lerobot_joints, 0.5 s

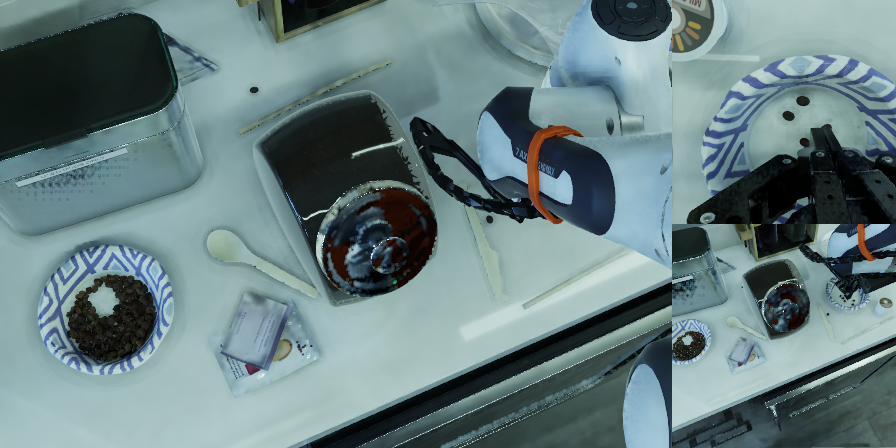R joints -2 18 3 -126 -2 144 -23, 558 9 34, 0 0 -100, -42 91 0, 4. Camera 105 267 1118, 33 0 -94, -1 -100 0
{"j1.pos": -2.3, "j2.pos": 17.8, "j3.pos": 3.0, "j4.pos": -125.7, "j5.pos": -1.9, "j6.pos": 144.4, "j7.pos": -23.1, "grip.pos": 4}

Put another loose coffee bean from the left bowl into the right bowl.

{"j1.pos": -2.9, "j2.pos": 19.4, "j3.pos": 3.2, "j4.pos": -124.6, "j5.pos": -1.6, "j6.pos": 145.4, "j7.pos": -25.2, "grip.pos": 0}
